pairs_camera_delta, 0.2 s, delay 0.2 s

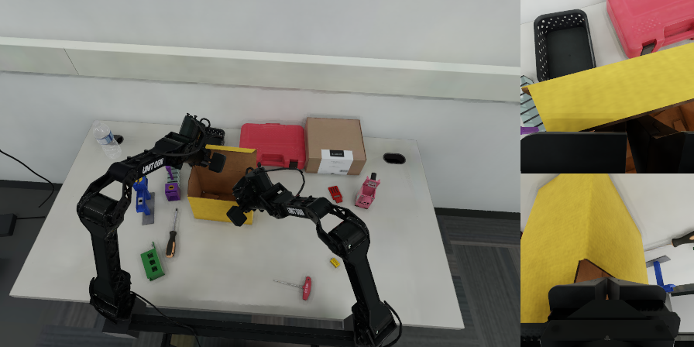R -73 88 1076, -59 3 81, -59 67 -46, 0. L -189 -55 1077, 18 1 98, 93 32 -18, 0. Camera 1136, 2 -55 -84

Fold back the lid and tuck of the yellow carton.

R: position x=+1 y=+2 z=+1 rotation rx=-0.7 ry=+0.2 rz=-0.4 | L: position x=+4 y=-27 z=+18 rotation rx=-0.1 ry=+0.2 rz=+0.1
